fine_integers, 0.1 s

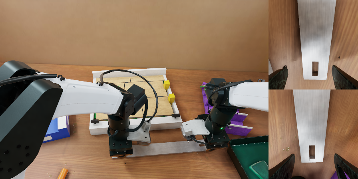R 323 -244 29, 4 0 -100, 99 14 4, 67. L 287 46 27, 3 -2 -100, -99 -14 -2, 68. Camera -19 8 590, 72 0 -69, 3 -100 3
32262,-24422,2893,20406,23503,341,6701,28732,4608,2739,23687,-20626,526,6800

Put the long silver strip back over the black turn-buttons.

31816,-24411,1508,20553,23675,-35,6762,27907,5324,1513,23674,-20613,-15,6826
